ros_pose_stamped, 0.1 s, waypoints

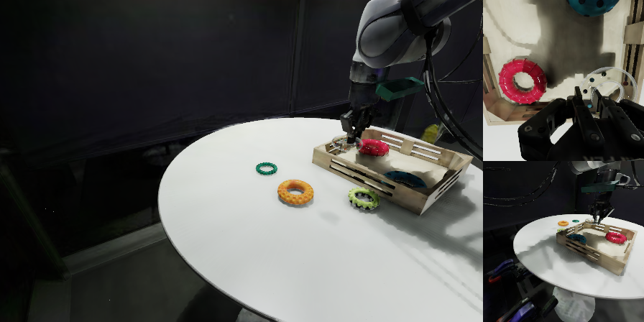R 666 -55 75, 0 0 -100, 0 100 0, 22. Camera 292 542 365, 76 -43 -49, -51 -86 -4
pose: {position: {x: 0.6660, y: -0.0553, z: 0.0754}, orientation: {x: 0.002, y: 1.000, z: -0.001, w: 0.002}}
gripper: {position: 0.0224}

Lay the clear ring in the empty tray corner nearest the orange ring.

pose: {position: {x: 0.6656, y: -0.0578, z: 0.0417}, orientation: {x: 0.001, y: 1.000, z: 0.000, w: 0.000}}
gripper: {position: 0.0002}
